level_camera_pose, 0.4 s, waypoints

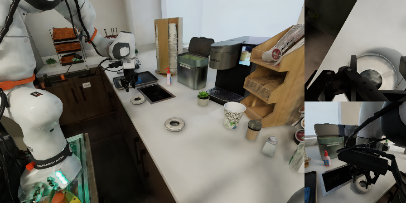R -179 399 894, -11 99 7, 60 1 80, 60. Camera 484, -4 49 87, 100 9 0
R455600473489599507560501580060

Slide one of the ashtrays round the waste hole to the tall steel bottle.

R455604474488599508559501581060
